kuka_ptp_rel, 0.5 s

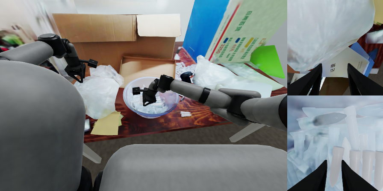R joints -40 22 -57 -100 -11 47 -63, 483 56 65, -4 38 -92, 99 10 0, 23. L joints -47 66 -31 -93 -16 19 -92, 531 413 225, -1 4 -100, -99 -17 1, 40. Torso joints 559. Base. Camera 63 59 572, 70 0 -72, 0 -100 0

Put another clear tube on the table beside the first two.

R: PTP_REL {A1 0.02, A2 0.00, A3 0.00, A4 0.00, A5 0.00, A6 0.06, A7 0.00}
R: GRIP(10.0)
L: GRIP(39.8)
